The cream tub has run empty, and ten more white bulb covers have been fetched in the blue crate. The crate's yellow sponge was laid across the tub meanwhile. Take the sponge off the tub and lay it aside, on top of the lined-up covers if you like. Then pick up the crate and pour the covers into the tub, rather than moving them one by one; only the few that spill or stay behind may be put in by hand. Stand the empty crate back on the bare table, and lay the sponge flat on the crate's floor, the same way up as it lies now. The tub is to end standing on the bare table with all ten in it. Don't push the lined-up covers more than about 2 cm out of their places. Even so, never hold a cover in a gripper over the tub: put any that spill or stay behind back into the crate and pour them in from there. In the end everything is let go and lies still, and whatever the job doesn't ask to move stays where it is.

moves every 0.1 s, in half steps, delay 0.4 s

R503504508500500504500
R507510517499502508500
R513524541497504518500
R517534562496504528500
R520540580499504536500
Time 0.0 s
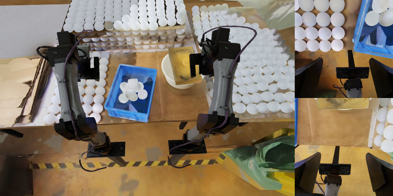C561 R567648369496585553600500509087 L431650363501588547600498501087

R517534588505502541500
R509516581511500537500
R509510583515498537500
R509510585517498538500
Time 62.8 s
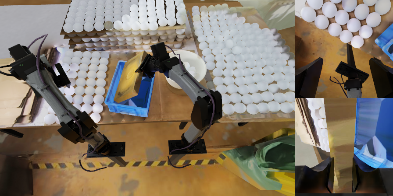C561 R492667387443561555567573487028 L397650347478588541586498551087

R488472521515502507490
R488472521515502507490
R488472521515502507490
R488472521515502507490
R488472521513502507490
R488472521513502507490
R488472521513502507490
R488472521513502507490
R488472521513502507490
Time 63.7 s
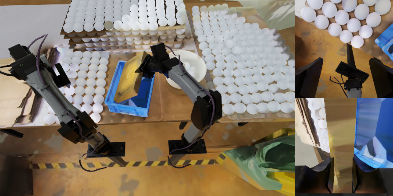C561 R492667387443561555566574487028 L397650347478588541586498551087

R488474519513502507490
R491478517512502505490
R493482511510502503490
R495488508506502502490
R496488506
R496490506
R496490506
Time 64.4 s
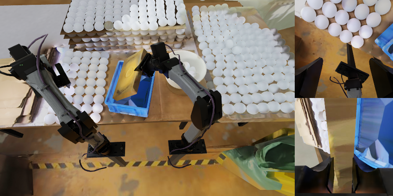C561 R491665389442558558565576489028 L397650347478588541586498551087

R498490506
R498490506
R498490506504502500504
R498490506
R498490506504502500490
R496490504
R496490504
R496490504
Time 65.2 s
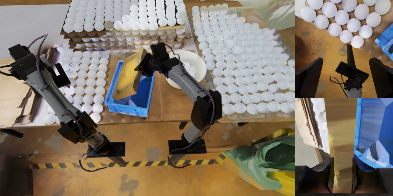C561 R491665389442557558564576489028 L397650347478588541586498551087

R498490506
R500490506
R500490506504500502504
R498496506
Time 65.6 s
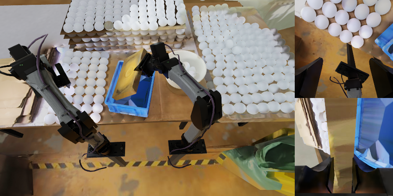C561 R490665389442557558565576489028 L397650347478588541586498551087

R496504506504500500490
R492524505
R490546505502500498490
R488576503500500496504
R488592505498500494500
